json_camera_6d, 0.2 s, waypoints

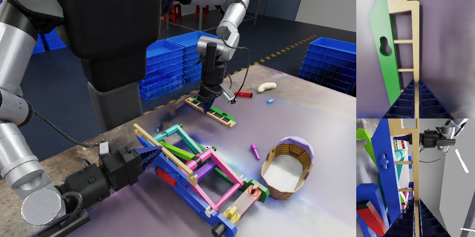R -53 85 591, 74 -40 54, 2 -79 -61, 9. L 125 -31 933, -1 80 60, -74 40 -54, 9. Camera 550, 0 -80 -60
{"right": {"position": [-0.053, 0.085, 0.591], "rotation": [-0.668, -0.461, 0.584, 0.016, -0.793, -0.609], "gripper": 0.009}, "left": {"position": [0.125, -0.031, 0.933], "rotation": [0.669, 0.452, -0.591, -0.743, 0.399, -0.537], "gripper": 0.009}}

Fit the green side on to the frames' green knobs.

{"right": {"position": [-0.053, 0.085, 0.591], "rotation": [-0.668, -0.462, 0.584, 0.016, -0.793, -0.610], "gripper": 0.000}, "left": {"position": [0.126, -0.048, 0.920], "rotation": [0.672, 0.451, -0.587, -0.740, 0.397, -0.542], "gripper": 0.000}}
